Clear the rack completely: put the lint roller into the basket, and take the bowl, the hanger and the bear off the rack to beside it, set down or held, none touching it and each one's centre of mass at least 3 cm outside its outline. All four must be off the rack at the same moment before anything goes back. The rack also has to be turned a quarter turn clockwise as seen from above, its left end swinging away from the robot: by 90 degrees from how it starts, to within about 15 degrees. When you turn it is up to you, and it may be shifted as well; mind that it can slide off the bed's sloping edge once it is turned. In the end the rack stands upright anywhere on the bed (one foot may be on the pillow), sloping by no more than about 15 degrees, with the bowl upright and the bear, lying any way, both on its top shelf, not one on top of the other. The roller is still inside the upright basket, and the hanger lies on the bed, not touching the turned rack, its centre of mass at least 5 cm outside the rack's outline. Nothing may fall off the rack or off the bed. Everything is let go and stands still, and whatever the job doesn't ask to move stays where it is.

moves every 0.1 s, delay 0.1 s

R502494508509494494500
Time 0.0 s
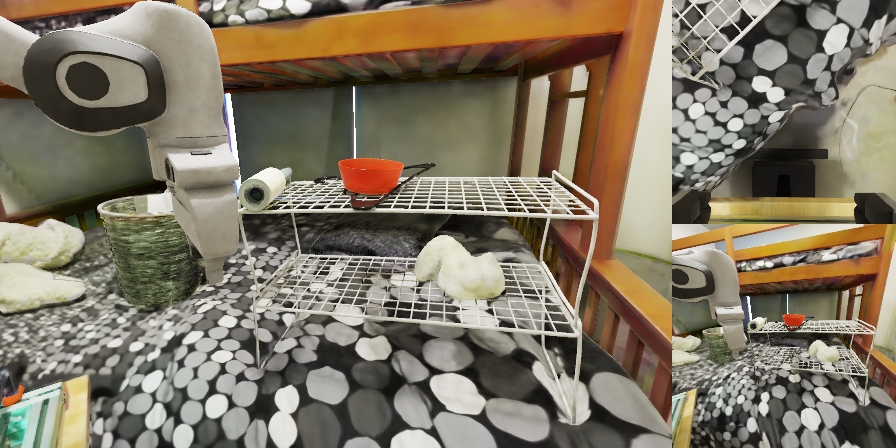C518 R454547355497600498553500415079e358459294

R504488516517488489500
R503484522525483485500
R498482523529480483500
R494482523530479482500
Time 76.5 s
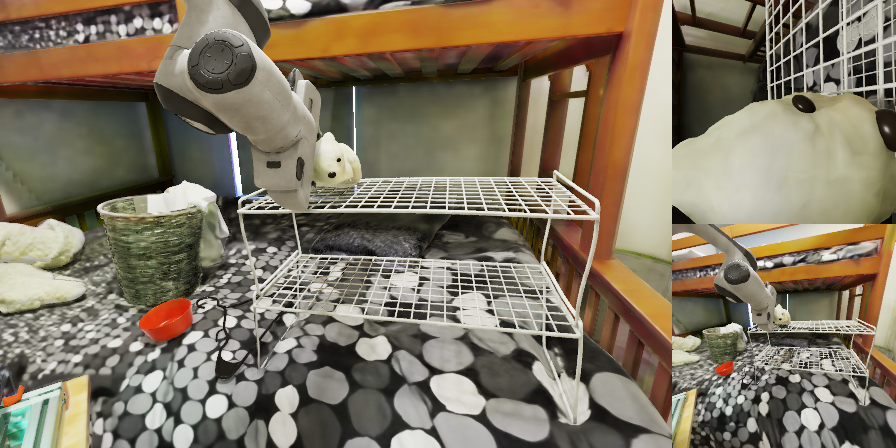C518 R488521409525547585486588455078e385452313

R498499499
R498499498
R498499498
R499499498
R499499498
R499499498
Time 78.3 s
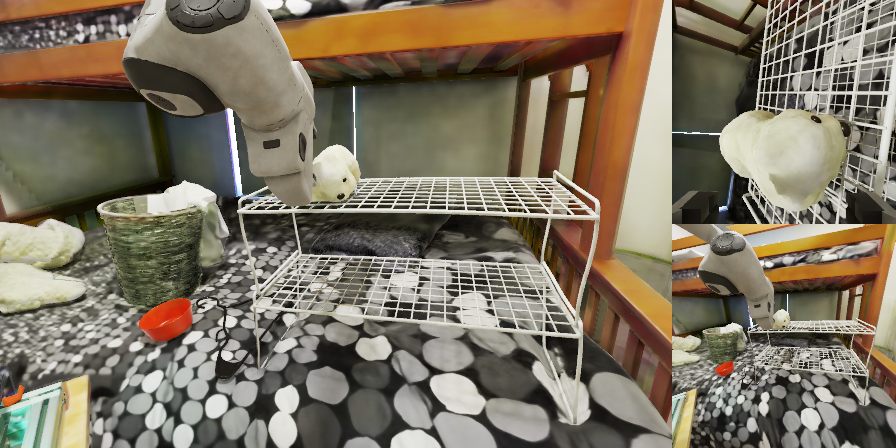C518 R489516392521559578501580440070e377453307

R550476486471474485500
R555480489470473486500
R559489496469471487500
R561495503470469489500
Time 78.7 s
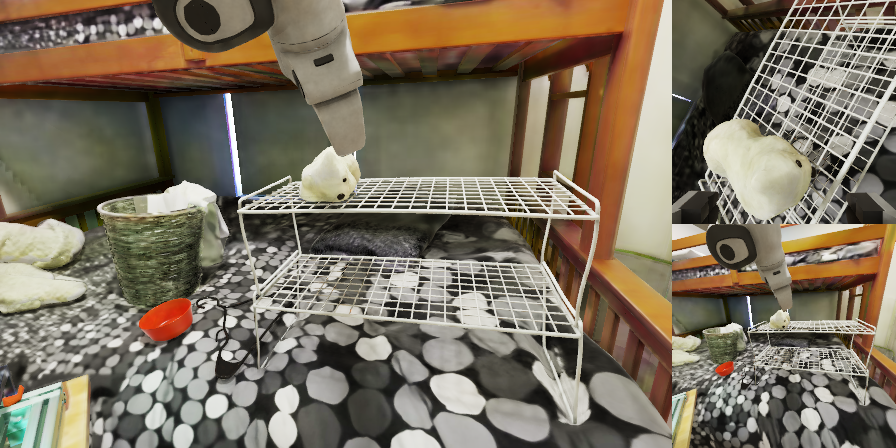C518 R499507385516579560532553421070e382453310

R562508518472465492500
R562518530473463495500
R563528541474460498500
R563533549474459499500
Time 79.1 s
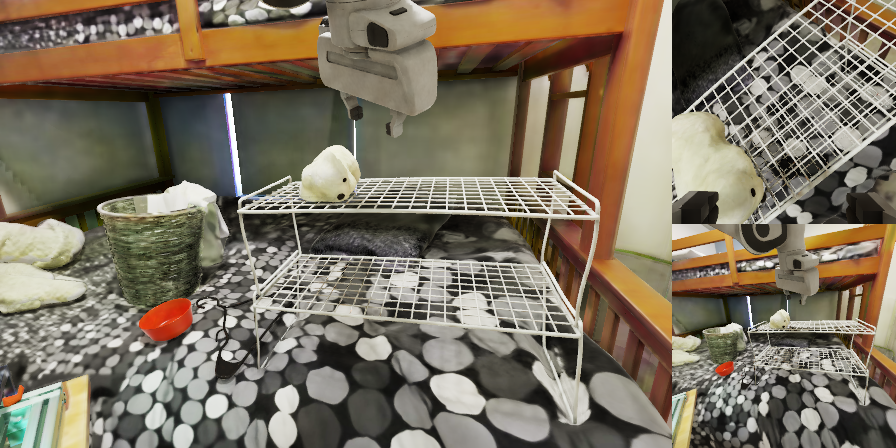C518 R514506386510592537562523425070e399454318

R562535554474459500500
R562535555475459500500
R554537550478464501500
R547540543482469501500
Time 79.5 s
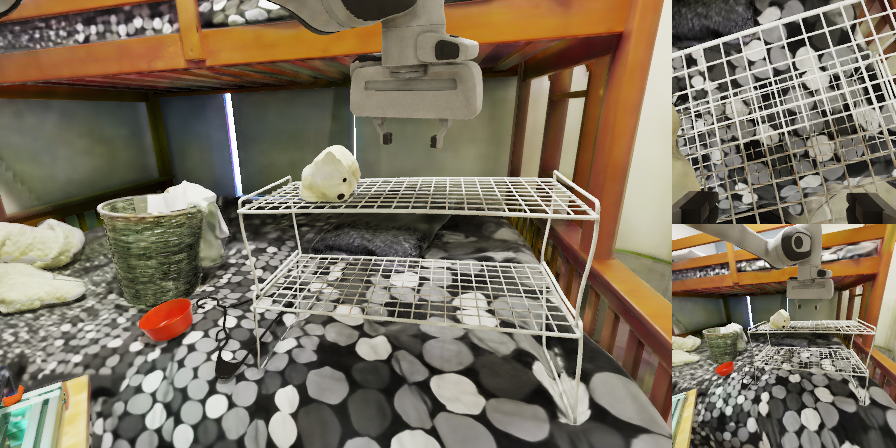C518 R529515397502599512587504451070e422464331

R532542530488480502500
R519541520494488502500
R509528511497493502500
R502514506498495502500
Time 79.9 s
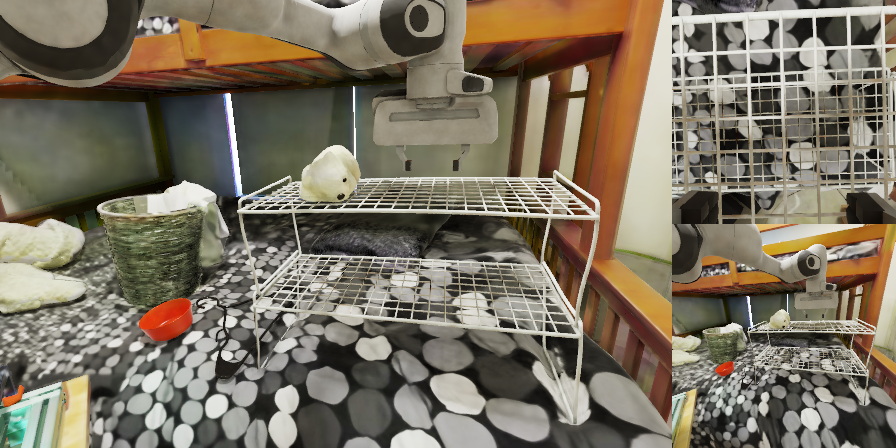C518 R539527405501600500595500468070e436478341

R501504506499496500500
R500501506500496500500
R500503506500496501500
R499504506500496501500
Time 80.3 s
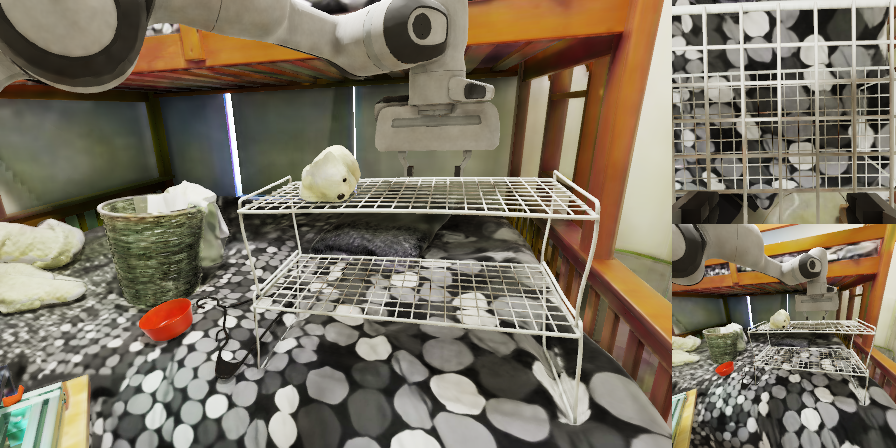C518 R540528405501600500595499469070e437479342

R499504505
R499504505
R500504504
R501503502
